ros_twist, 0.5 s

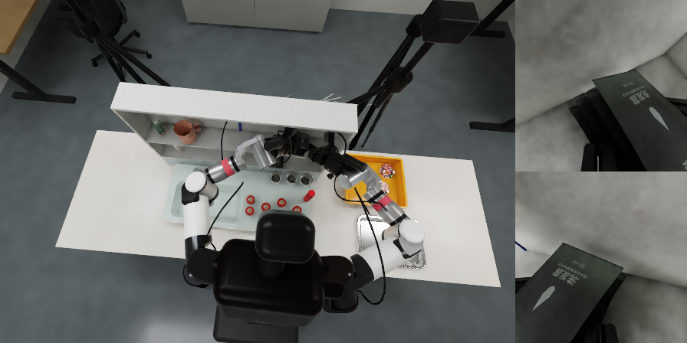R 538 -163 368, 65 59 -47, 41 -80 -44, 0. L 546 -67 383, 64 -55 -54, -53 -82 21, 0. Camera 66 49 1331, 32 2 -95, 8 -100 1

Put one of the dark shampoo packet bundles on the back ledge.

right_twist: {linear: {x: -0.167, y: 0.014, z: -0.006}, angular: {x: 0.00, y: 0.00, z: 0.00}}
right_gripper: {position: 0.000}
left_twist: {linear: {x: -0.168, y: 0.015, z: -0.004}, angular: {x: 0.00, y: 0.00, z: -0.01}}
left_gripper: {position: 0.000}
